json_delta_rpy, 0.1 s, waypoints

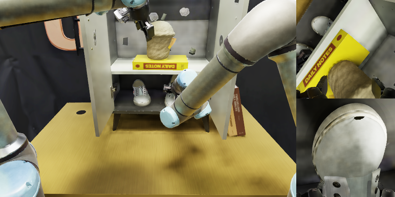R 668 -76 179, 84 11 -53, -2 98 18, 67. L 534 66 498, 71 -7 -70, 61 56 56, 70. Camera -361 7 591, 92 5 -40, 4 -100 -2

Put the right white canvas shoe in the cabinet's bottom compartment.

{"right": {"position": {"x": 28.4, "y": -12.8, "z": -8.3}, "rotation": {"roll": -0.3, "pitch": -4.1, "yaw": -0.7}, "grip": 0.32}, "left": {"rotation": {"roll": 0.0, "pitch": 0.0, "yaw": 0.1}}}
